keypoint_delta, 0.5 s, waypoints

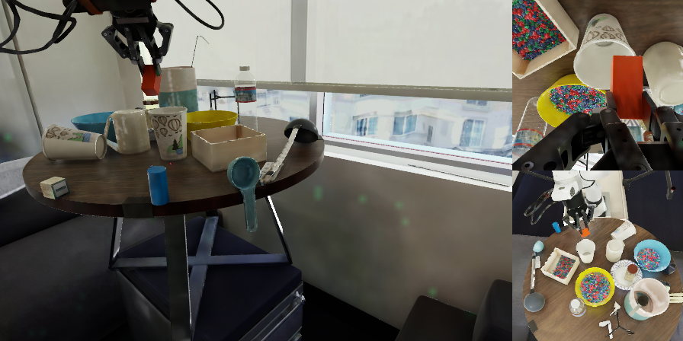R -224 29 678, 3 92 40, -100 2 4, 28. Camera 234, -1 36 93, 100 3 0

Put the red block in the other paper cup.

R511521500475477543530476542
